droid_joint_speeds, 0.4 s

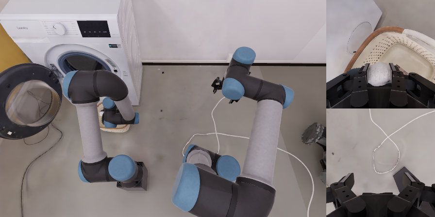R joints -203 -117 115 -90 -90 18, 334 -246 620, 2 -1 -100, -66 -75 0, 85. L joints -177 -44 131 -199 -89 64, 503 409 187, 37 3 -93, -81 -48 -34, 33. Camera -153 42 1373, 48 2 -87, 1 -100 -1

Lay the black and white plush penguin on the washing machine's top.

[0.00, 0.00, 0.00, 0.00, 0.00, 0.00, 0.00, 0.00, 0.00, 0.00, 0.00, 0.00, 0.00, 1.00]
